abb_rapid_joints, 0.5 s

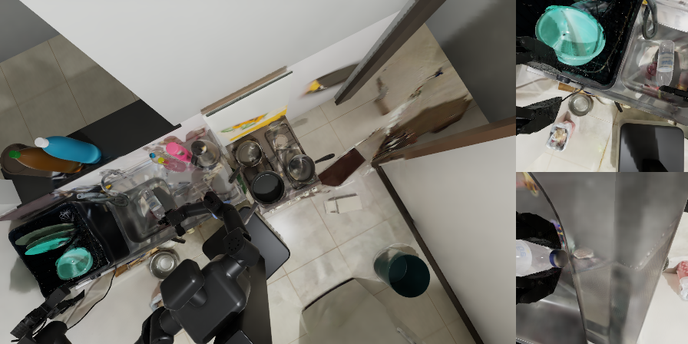R joints -47 -7 84 -60 58 -11 29, 438 154 -61, 27 52 -81, 10 82 56, 31. L joints 52 87 69 -103 1 15 -97, 392 513 345, 10 -6 -99, -99 -7 -9, 39. Camera 136 -428 1480, 7 -6 -100, -68 -73 0
T_ROB_R: MoveAbsJ [-47.2,-7.3,84.0,-60.4,58.2,-11.4,29.0], vmax, fine, tool0;
T_ROB_R: g_MoveTo 31.4;
T_ROB_L: MoveAbsJ [51.8,87.5,69.3,-102.7,1.3,15.2,-96.7], vmax, fine, tool0;
T_ROB_L: g_MoveTo 38.9;

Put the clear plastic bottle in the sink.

T_ROB_R: MoveAbsJ [-47.2,-7.4,83.9,-60.8,58.2,-11.5,29.2], vmax, fine, tool0;
T_ROB_R: g_MoveTo 56.7;
T_ROB_L: g_MoveTo 39.9;
